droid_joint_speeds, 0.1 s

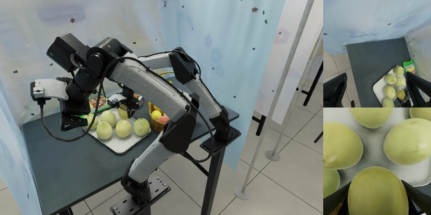R joints 29 130 111 -62 -13 -67, 400 36 77, 3 27 -96, 99 12 6, 74. L joints 36 58 92 -83 -1 -41, 167 354 360, 52 40 -76, 85 -32 42, 98. Camera -384 459 719, 62 -53 -58, -65 -76 -1

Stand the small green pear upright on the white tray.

[-0.01, 0.02, -0.18, 0.31, -0.04, -0.03, 0.35, 0.00, 0.00, 0.00, 0.00, 0.00, 0.00, 0.00]
